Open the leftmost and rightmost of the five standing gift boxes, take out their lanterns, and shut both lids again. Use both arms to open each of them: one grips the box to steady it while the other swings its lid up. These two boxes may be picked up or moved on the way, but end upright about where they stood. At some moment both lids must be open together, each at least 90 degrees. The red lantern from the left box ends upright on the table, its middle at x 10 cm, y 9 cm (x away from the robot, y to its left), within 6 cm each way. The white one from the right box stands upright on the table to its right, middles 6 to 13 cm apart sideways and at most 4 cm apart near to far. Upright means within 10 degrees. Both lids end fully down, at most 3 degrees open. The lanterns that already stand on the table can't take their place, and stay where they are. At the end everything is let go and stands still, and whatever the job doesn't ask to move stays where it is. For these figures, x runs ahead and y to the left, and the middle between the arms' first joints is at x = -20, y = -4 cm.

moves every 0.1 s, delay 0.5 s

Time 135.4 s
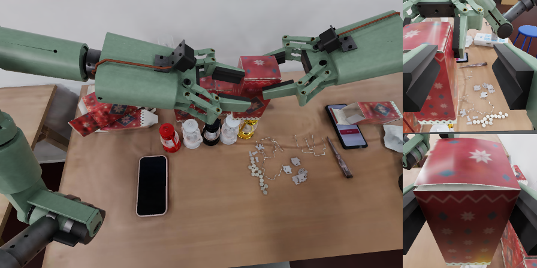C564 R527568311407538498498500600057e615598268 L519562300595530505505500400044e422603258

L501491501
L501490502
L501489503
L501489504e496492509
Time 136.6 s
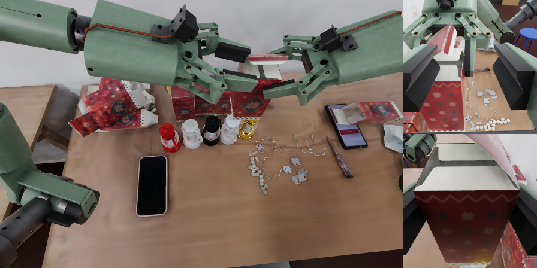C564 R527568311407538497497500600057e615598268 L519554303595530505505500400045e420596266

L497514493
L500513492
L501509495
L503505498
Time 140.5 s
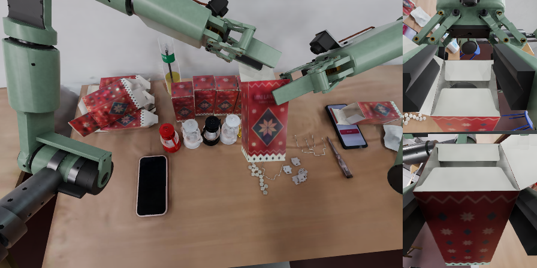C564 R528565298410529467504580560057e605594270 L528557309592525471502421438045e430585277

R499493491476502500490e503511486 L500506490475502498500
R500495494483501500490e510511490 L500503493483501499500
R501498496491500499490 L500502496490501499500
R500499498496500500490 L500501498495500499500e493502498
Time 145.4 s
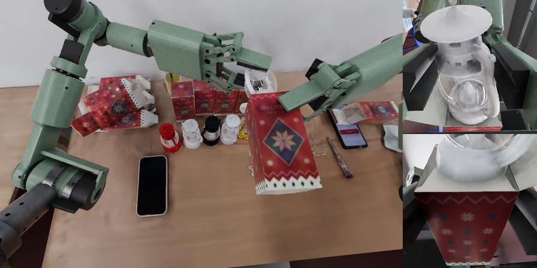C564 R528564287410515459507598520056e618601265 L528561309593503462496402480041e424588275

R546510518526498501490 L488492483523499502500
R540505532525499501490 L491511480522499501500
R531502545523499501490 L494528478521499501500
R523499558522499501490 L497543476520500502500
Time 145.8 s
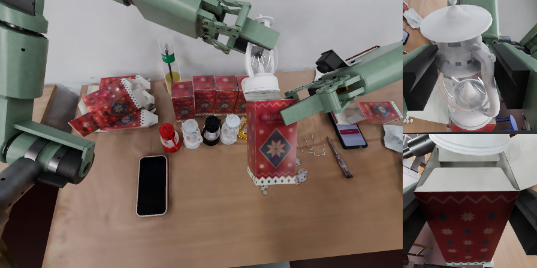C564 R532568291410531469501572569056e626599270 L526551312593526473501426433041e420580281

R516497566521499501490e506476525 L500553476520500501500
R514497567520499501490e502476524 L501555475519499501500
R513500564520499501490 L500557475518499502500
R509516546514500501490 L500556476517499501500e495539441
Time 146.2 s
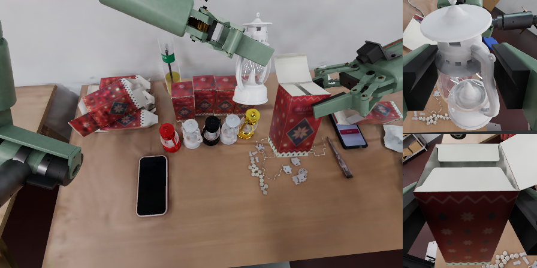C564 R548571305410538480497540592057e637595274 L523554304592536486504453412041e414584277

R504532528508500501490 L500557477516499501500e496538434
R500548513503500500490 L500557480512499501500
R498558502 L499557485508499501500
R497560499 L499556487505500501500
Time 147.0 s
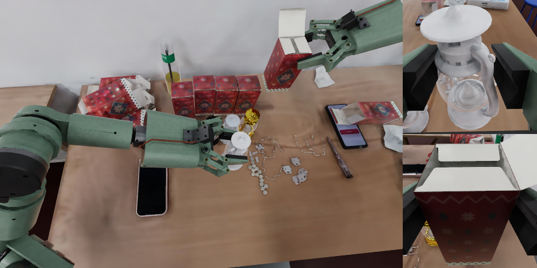C564 R554588342408540494493499600057e642590279 L523601286590543508507505400041e408612234

R499514500 L500513499
R499509500 L500508500
R499505500 L500505500
R500503499 L500503500
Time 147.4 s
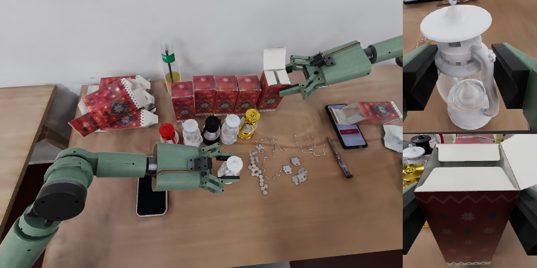C564 R553609341408540494494499600057e642596273 L523620283589543511507510401041e405616218

hold
hold
hold
R500501500500500500519 L500501500500500500535
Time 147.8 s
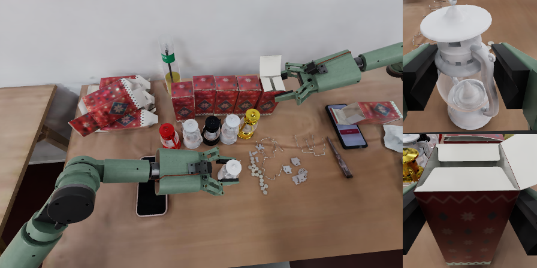C564 R553613341408539494494500600057e641597272 L524623282590542511508510401041e405616215

R500500500500500500519 L500501499500500500535
R500500500500500500517 L500500499500500500527
R500500500500500500509 L500500500500500500509
R500500500500500500505
hold
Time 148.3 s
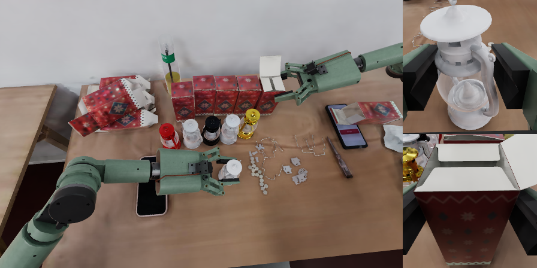C564 R553613341408539494494500600058e641597272 L524624282590543511508510401048e405616215

hold
hold
hold
R503498500 L496497500
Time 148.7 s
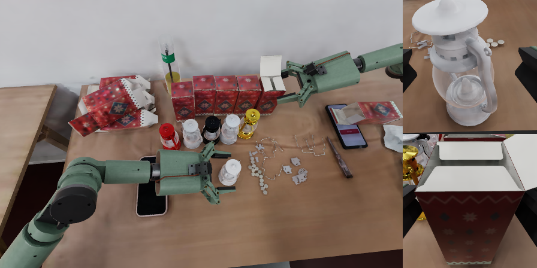C564 R553614341408540494494500600071e642597272 L524625282590543511508510401075e404616214

R507497500 L491495500
R517492500 L479489498
R525487501 L468482497
R530480499 L461474503
R533474495 L457468508
R526469484500500501500 L462464522499501499500
R518466474500501502500 L468463535498502499500
R513464468500501503500 L472461541498502499500
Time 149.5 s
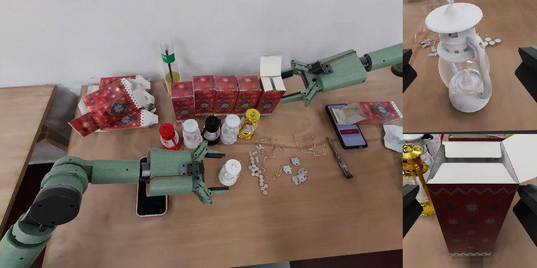C564 R559611341408540494493500600071e645596272 L515620281590543511507510401075e398614215

R510465464500500503500 L472463544498502499500
R509465464500501503500 L471475548498501498500
R509465464 L470485551498501498500e498482535
R509464463500500502500 L469495553497502498500
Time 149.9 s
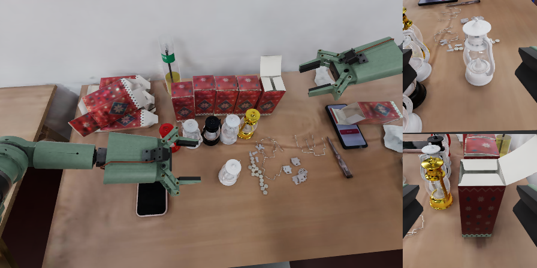C564 R570598335408538495494500600071e653596269 L499605289590542509506508400075e387608225

R510464463500501503500 L468503554497502498500
R509465465501501503500e502504492 L470512549497501498500
R508467467501501503500e501502496 L472519546497501498500
R506476477 L481516533
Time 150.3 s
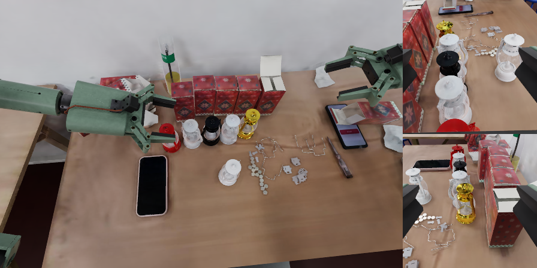C564 R574582320406535496496501600071e657599263 L485595309591541505504504400075e382599243

R504485485 L489510520
R502493493 L495505509
R501499498 L499501502
hold
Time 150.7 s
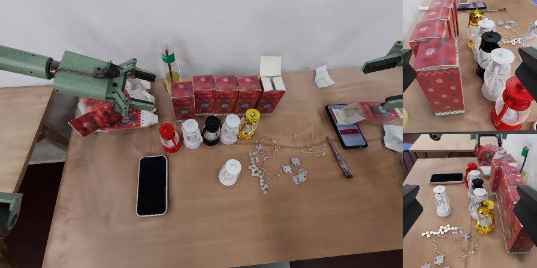C564 R578568307405531497497501600071e660600260 L473598327592538502501501400075e382592254

hold
L504503500
L509506500500498500500
L518512500499495500500
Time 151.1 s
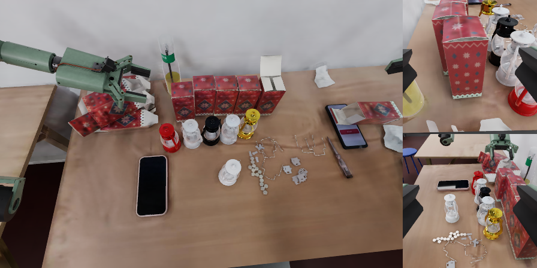C564 R580562301404529497497500600071e661600259 L468602335593537501501500400075e384590259

L524518499499493500500
L525518499500495500500
L523516500500497500500
L520511500
L518509500
L513506501
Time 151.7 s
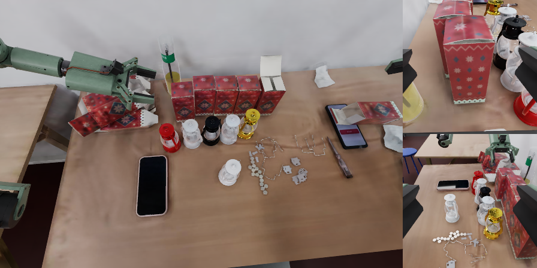C564 R580563301404529497497500600071e661600259 L475606335593537507508500400075e386593257

L508503501
L503501501
hold
hold
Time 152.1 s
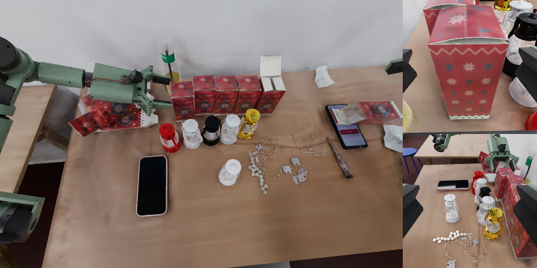C564 R580563301404529497497500600071e661600259 L484612336592537510510500401075e390597254

hold
R500500500500500500491 L500500500500500500491
R500500500500500501491 L500500499500500500491
R500500500500500500491 L500500500500500500482
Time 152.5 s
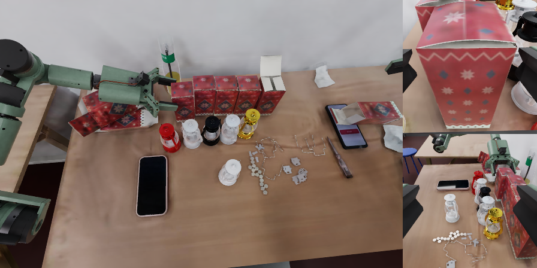C564 R580563301404529497497500600071e661600259 L486613336592537509510499401075e392598254

R499500500500500500482 L500501500500500500482
R500500500500500500483 L500500500500500500482
R500500500500500500487 L500500500500500500482
L500500500500500500482
L500500500500500500491
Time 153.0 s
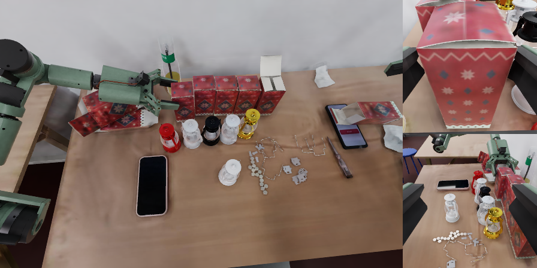C564 R580563301404529497497501600062e661600259 L486613336592537509510500401061e392598254

L500500500500500500491
L500500500500500500491
hold
hold
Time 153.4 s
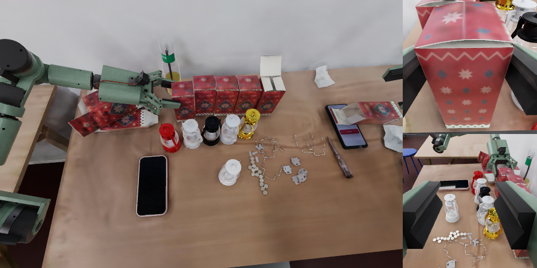C564 R580563301404529497497501600044e661600259 L486613336592537509510500401056e392598254

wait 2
L500496500
L499492500
L497476500
L496463500
L496450500
L496442500
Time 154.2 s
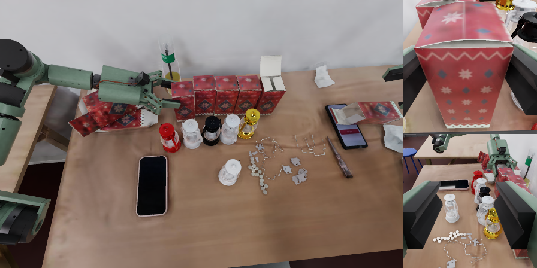C564 R580563301404529497497501600044e661600259 L486613336592537510511499401056e392597255

R495500500 L496439500
R490500500 L496439500
R478500500 L506450495e504485518
R468499500 L516460489e511491515
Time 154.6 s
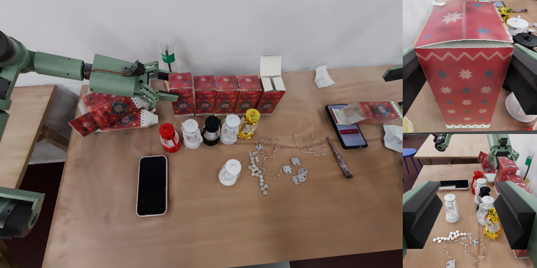C564 R580563301404529497497501600044e660601259 L485599335592538509510498401056e389593258

R460499500 L534478479501502500490
R455499500 L547493472501503500490
R454499500 L551499468500504500490
R454499500 L552501468500504499490
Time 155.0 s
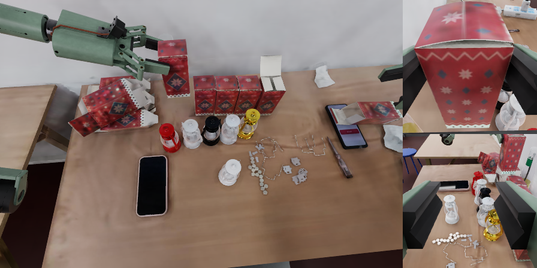C564 R575563301404529497497501600044e657601260 L484573335592537510511499401056e388586265

R459499500 L551501469
R464499499499499500500 L549501470500502500490
R475500499 L535501479
R485499500 L521499486500502500490
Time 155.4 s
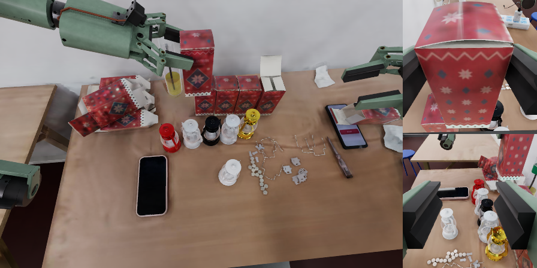C564 R557563300405530497497501600044e647602262 L502568324592538506507499400056e396587269

R493499500 L510499494e512503500
Re494501499 L503500498e507503499
L500500500
hold
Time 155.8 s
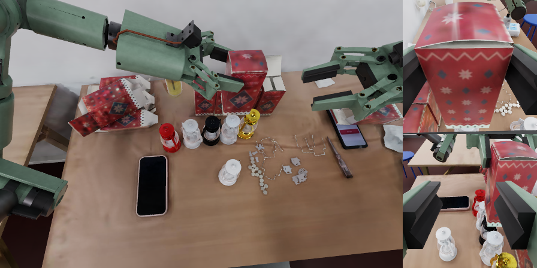C564 R542562300405530496496501600044e637603264 L522569313593537503503499400056e406590269

hold
hold
R492501501500501501500
R485502502500502503500
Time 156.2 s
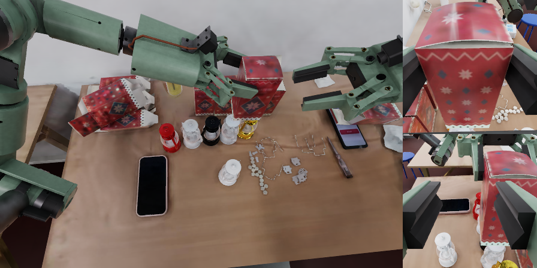C564 R540562300405529496497501600044e634603264 L525568311593537502502499400056e410591269

R485501502
R487500501
R493499500
R497499499
R498497499
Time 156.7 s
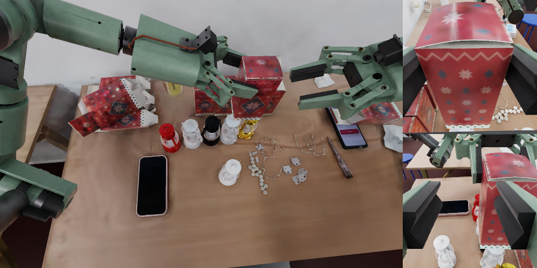C564 R537562300404527498498501600044e632603264 L525568311593537502502499400056e410591269

R499496499
R499494500
R499492500
R499491501
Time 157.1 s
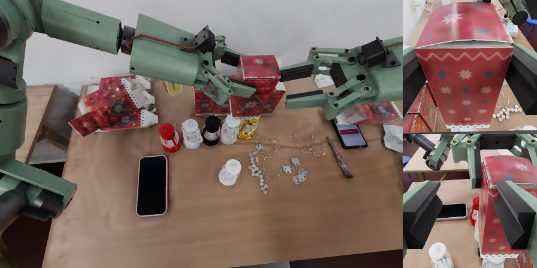C564 R534563301404528499499502600044e630604263 L524569312593538503503499400056e409591269

R499489502
R499489503
R499489503
R499490504
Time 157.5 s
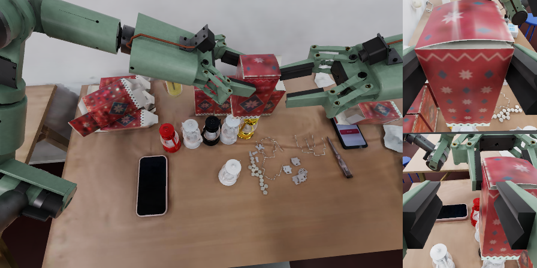C564 R534561301404528499499503600044e629603264 L524568312593538503503500400056e409591269

R500490505
R500490506
R499491507
R506495504
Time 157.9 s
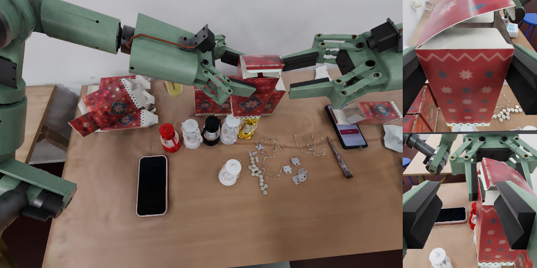C564 R534557303404528499499503600044e628600268 L524568312593538503503500400056e409591269

R514499500
R512506496
R508513494
R503514493
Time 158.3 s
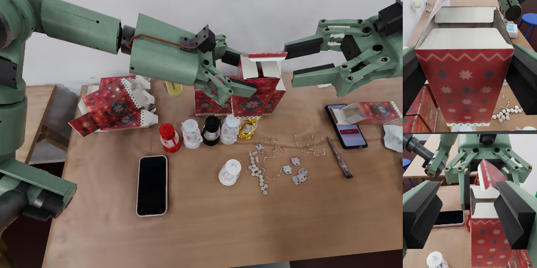C564 R533553305404527499499502600044e628598271 L524568312593537503503500400056e410591269

R500513492
R498508495
R496504499
R497501500
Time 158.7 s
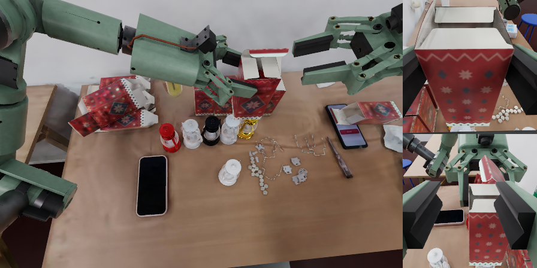C564 R537555304404527498498502600044e630599270 L525568312593537502503499400056e410591269

hold
hold
hold
R498500500500501499500
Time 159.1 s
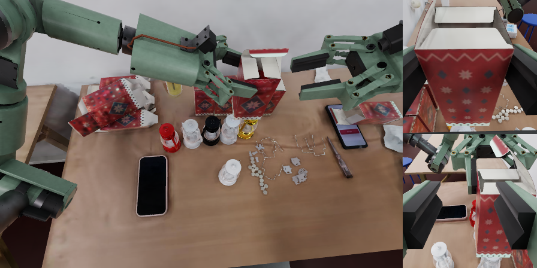C564 R537558302404527498498502600044e631601266 L525568312593537502503499400056e410591269

R495500500
R491499500500500498500
R489499501
R490497503500501498500
R491496505499501497500
R494494512500500496500
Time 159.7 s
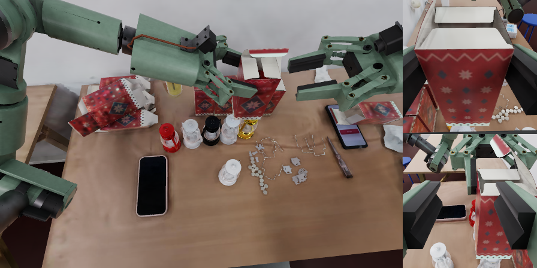C564 R536559302404528499499501600044e630601267 L525568312593537502503499400056e410591269

R497493518500500494500
R497495519500500493500
R495495520501500493500
R489497514500500494500
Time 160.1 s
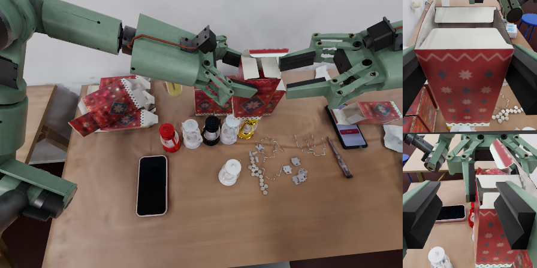C564 R532557303405531500500502600044e628598271 L525568312593537502503499400056e410591269

R484499509500500494500
R486500505500500496500
R489500502500500498500
R494500501
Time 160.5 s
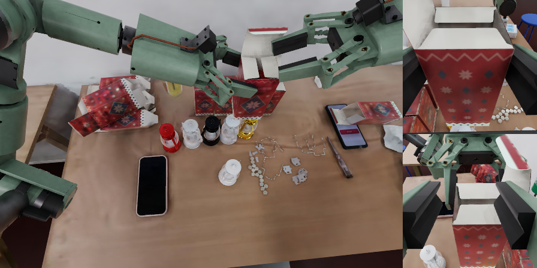C564 R529555311408540499500502600044e625590279 L525568312593537502503499400056e410591269

hold
hold
hold
R500501500496500500500 L500500498497500500490
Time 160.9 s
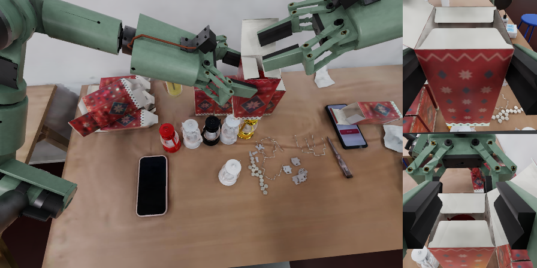C564 R524556313411546499500502600044e622584284 L525568312593537502503499400056e410591269

R500501499493500500500 L500500496493500501490
R500501498485499501500 L500499491485500501490
R501501497477499502500 L499498487478500501490
R501502495472499502500 L499497484472500502490
R500503494469499502500 L500496482469499502490
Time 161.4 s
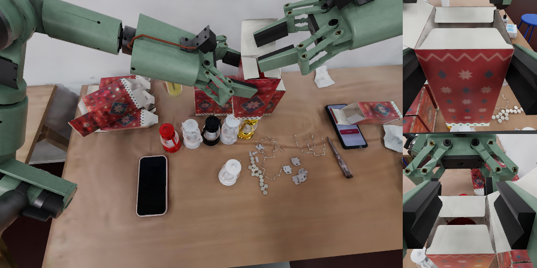C564 R523556314411547499501504600044e620584285 L525568311593537502503497400056e410591270

R499504494468499502500 L500495482468499502490
R499504493468499502500 L500494482468500502490
R500505492467499502500 L500493484468500502490
R500505492467499503500 L500492484468499502490
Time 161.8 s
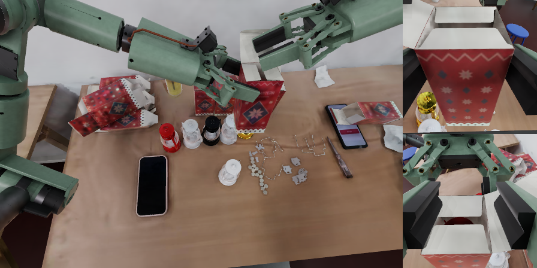C564 R524557313411543484500536593044e618583285 L525568306592537490504465406056e411590271

R500505491468498503500 L500492485468499502490e508509492
R500506490468498502500 L500492485468499502490e508512490
R499506489468498502500e486515481 L500492486468498502490
R499507488468498502500e486517478 L500492487468498501490
